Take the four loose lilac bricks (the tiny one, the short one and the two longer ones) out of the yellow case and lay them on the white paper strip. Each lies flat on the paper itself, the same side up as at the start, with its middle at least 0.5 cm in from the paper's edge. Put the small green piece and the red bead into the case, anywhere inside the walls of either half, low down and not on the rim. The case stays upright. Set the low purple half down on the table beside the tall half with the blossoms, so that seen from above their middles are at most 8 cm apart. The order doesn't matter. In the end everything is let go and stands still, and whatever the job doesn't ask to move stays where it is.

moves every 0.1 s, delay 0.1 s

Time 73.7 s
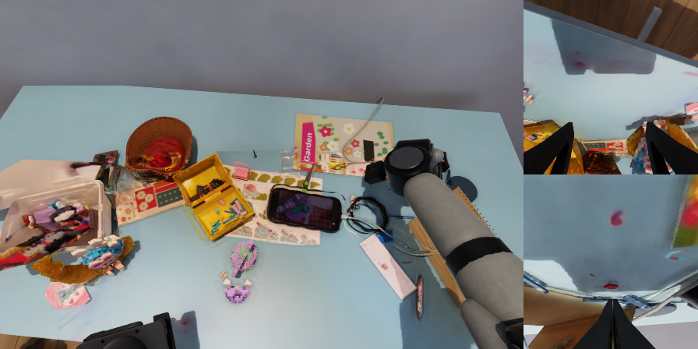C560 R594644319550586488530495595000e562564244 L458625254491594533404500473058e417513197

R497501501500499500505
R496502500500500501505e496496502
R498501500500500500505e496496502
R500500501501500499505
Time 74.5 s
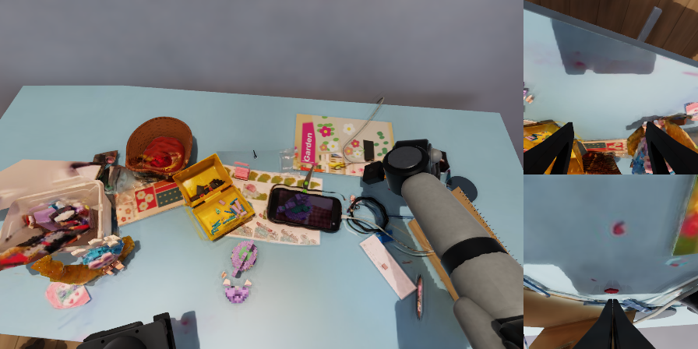C560 R593645320550586488530496595000e561564244 L458625254491594533404500473058e417513197

R501500499500500500505
R502499500500500499505
R501499501500500499505
R499500500500500501505
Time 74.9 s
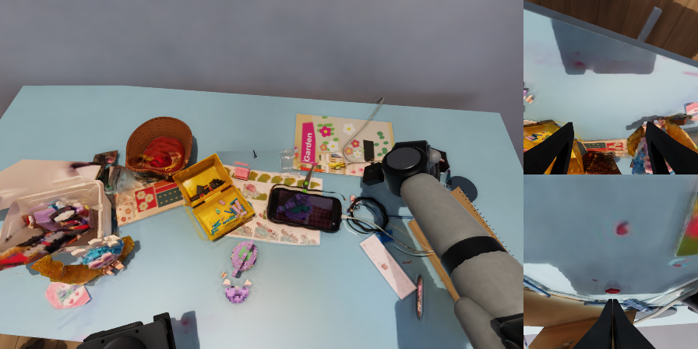C560 R593645320551585489529495596000e561563244 L458625254491594533404500473058e417513197

R498503497499500501505
R502500499500500499505
R502498502501500499505
R500500501500500500505
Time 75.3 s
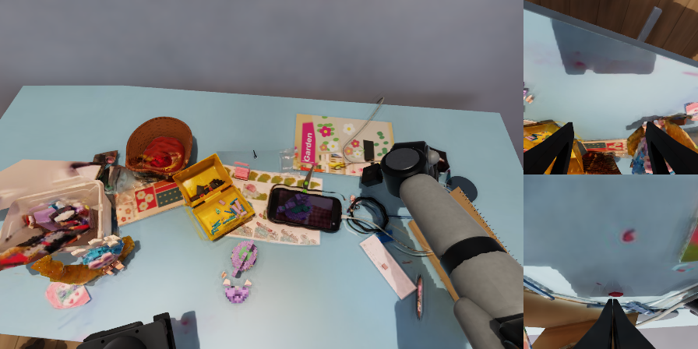C560 R593645319550585488529496596000e561563244 L458625254491594533404500473058e417513197

R500499501500500500505
R498501499500500501505
R499501498499500501505
R502499501500500499505
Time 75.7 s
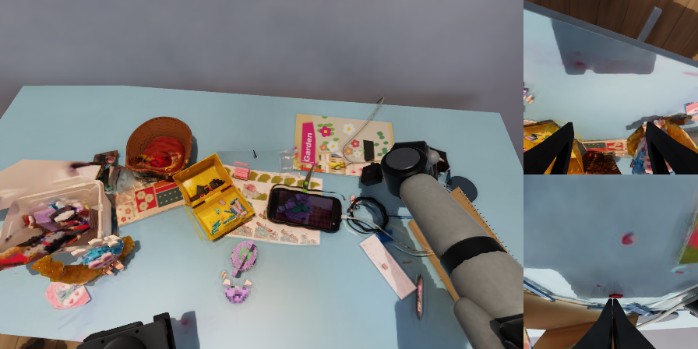C560 R592646319550586488529496596000e561563244 L458625254491594533404500473058e417513197

R502499501500501500505
R497502499499500501505
R498503497499500501505
R499500499500500500505
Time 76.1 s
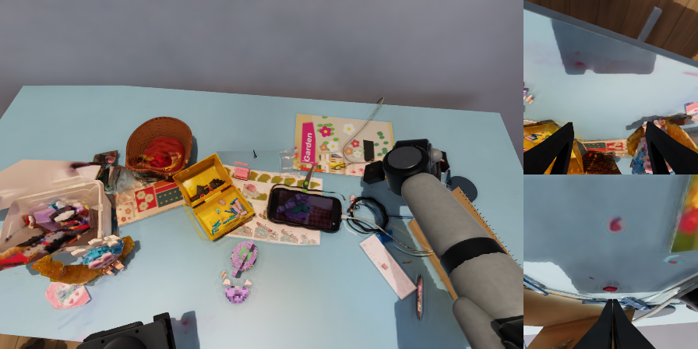C560 R593645320550586488530496595000e561564244 L458625254491594533404500473058e417513197

R502499501501500499505
R503497503501500499505
R501499501501500500505
R498500500500500501505
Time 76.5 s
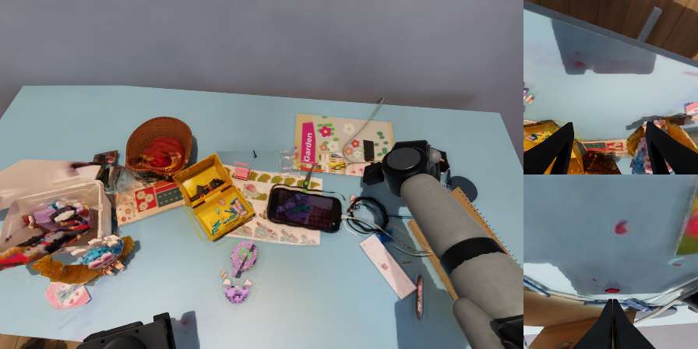C560 R593645320550586488530496595000e561564244 L458625254491594533404500473058e417513197

R501501499500500499505
R501500500500500500505
R499501499500500501505
R499500500500500500505
